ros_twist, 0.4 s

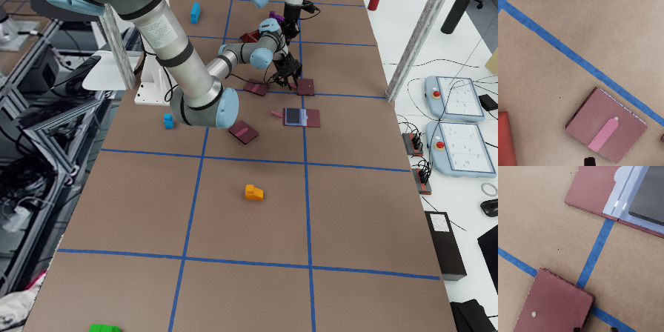R 552 3 32, 41 1 -91, -84 -39 -38, 31. L 523 216 107, -5 -21 -98, 55 -82 15, 0. Camera 407 -1153 1001, -2 59 -81, 100 6 1

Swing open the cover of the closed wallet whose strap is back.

right_twist: {linear: {x: 0.027, y: -0.004, z: -0.006}, angular: {x: 0.31, y: -0.29, z: -0.50}}
right_gripper: {position: 0.031}
left_twist: {linear: {x: -0.040, y: 0.019, z: 0.003}, angular: {x: 0.06, y: 0.00, z: 0.04}}
left_gripper: {position: 0.000}
